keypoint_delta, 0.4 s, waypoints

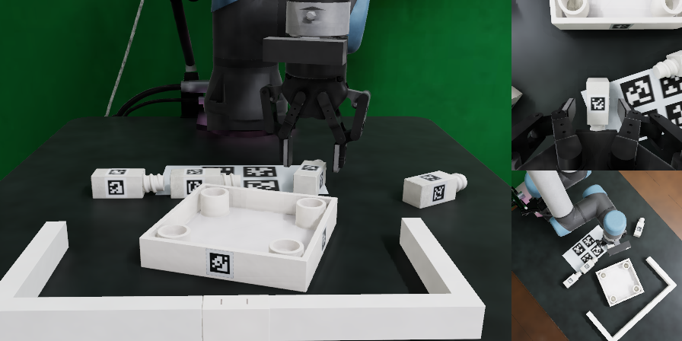R 74 225 735, 0 100 0, -95 0 30, 55. Camera 270, 0 31 95, 100 -1 0

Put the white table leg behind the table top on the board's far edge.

R498527499496501502505501500
